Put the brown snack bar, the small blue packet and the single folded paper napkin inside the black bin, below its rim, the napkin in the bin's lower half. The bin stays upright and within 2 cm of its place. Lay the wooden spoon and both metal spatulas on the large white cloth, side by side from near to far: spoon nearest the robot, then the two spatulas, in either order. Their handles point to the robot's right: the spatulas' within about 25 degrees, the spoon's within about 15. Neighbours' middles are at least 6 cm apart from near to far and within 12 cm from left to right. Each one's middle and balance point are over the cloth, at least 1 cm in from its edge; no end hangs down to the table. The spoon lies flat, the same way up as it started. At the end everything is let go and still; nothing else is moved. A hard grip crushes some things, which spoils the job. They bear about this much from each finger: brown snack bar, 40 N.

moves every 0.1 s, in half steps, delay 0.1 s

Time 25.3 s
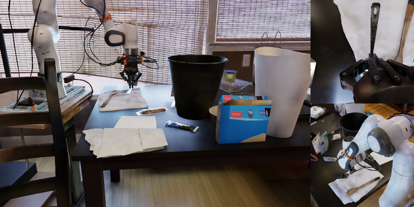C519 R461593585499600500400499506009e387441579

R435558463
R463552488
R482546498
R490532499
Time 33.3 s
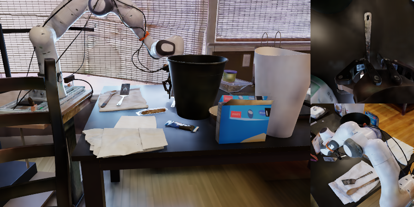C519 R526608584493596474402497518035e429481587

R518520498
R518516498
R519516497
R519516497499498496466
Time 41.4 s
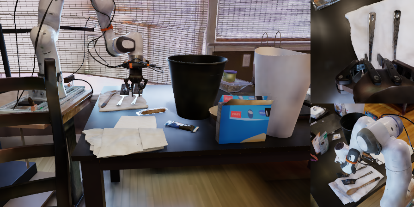C519 R472602581499597474400500505034e401449584

hold
hold
hold
hold
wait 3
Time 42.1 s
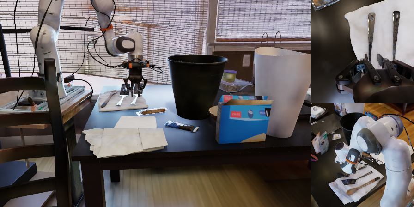C519 R472602580499596474400500505034e400448584

hold
R503478501
R503454501
R507408488503504498500
R508370480505506497500
R514386452518528491506
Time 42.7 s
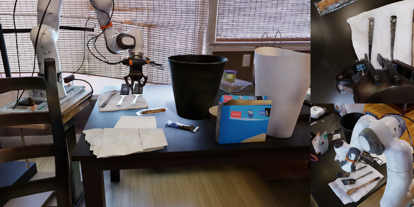C519 R473594578499596472400501507034e395445582

R515414428530548483506
R516458401538564478510
R520490384538572475505
R528508379539574472509
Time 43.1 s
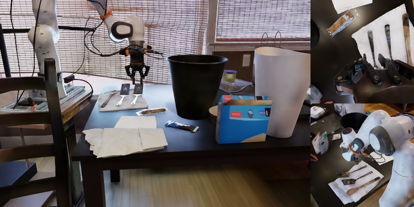C519 R477582565502599487407507537046e386441576

R536512380538574470505
R542512382538574470509
R547514378535574470506
R550520379534574471509
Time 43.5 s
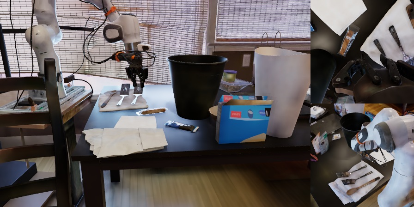C519 R480581547514599505431506572056e387441571

R555524383532572472505
R550544405523556477505
R545562423518542483500
R536570450508524490500
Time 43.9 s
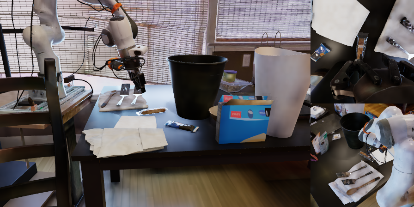C519 R484583532528595513458500591062e391444566

R530568469503512493500
R526552481499506496500
R522534486
R519520485
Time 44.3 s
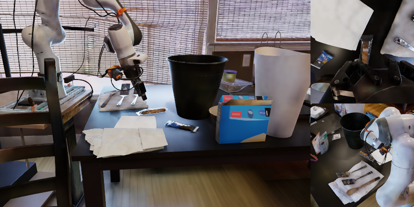C519 R486590530530594514462498593062e396447562

R516512485
R513512484
R510514486
R505512490
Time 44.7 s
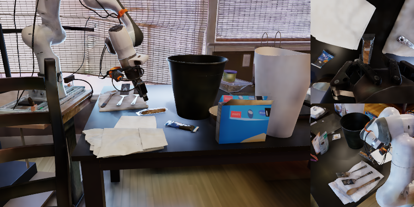C519 R487591529532594513463499593062e398448562

R504508495
R502504499
hold
R499496503
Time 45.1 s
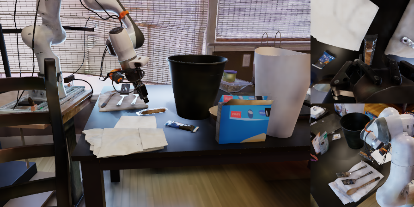C519 R488593528532594513463500593062e399450561

R498496501
R498496501
R498496501
R498496501
R498496501
R498496501
R498496501
R501512502
R502526503
R505546504
R509566503
R510574501
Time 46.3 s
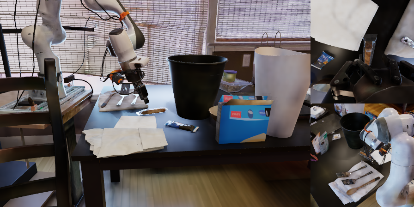C519 R488595529532594513463500593062e401451560

R515576497
R517566496
R517554496
R514538496
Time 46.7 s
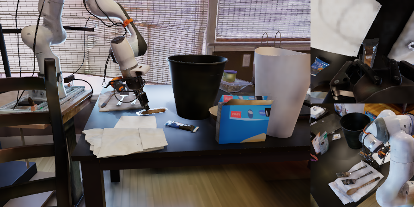C519 R489604530531594513463500593062e406455558

R511524495
R509514496
R507510496
R506510498
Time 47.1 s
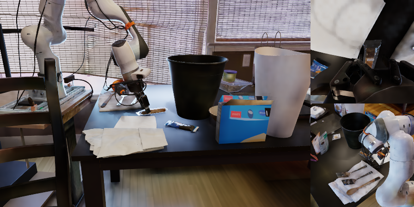C519 R490606530532594513463500593062e408457556

R503510498
R502510499500500500460
R502506499500500500460
R502502499500500500460
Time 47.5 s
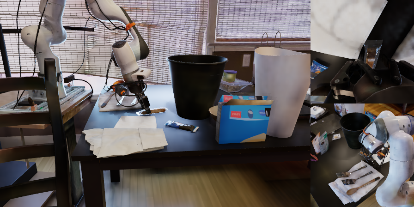C519 R490607529532594513463500593049e409458556

R500500500500500500460
R500498500500500500461
R498498501500500500471
R498498501500500500473
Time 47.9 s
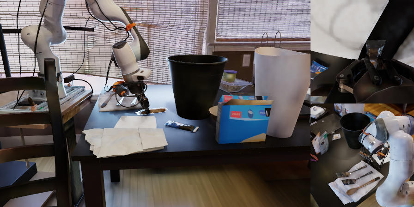C519 R490607529532594513463500593027e409458556

R498498501500500500473
R498498501500500500473
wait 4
R498482501
R498466501
R497436502
R494410502
R487396509
